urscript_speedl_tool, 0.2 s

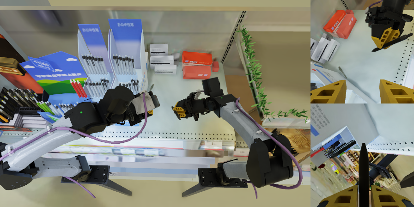R 79 745 370, -85 52 8, 39 73 -56, 9. L -38 612 327, 63 58 52, 38 36 -85, 33. Camera 1033, -2 88 48, 100 2 0

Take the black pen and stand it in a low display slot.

speedl(in_tool([-0.113, -0.206, 0.024, -0.30, 0.05, 0.56]), a=5) # right
rq_move(255) # right
speedl(in_tool([0.024, 0.018, 0.014, 0.02, 0.07, 0.09]), a=5) # left
rq_move(168) # left
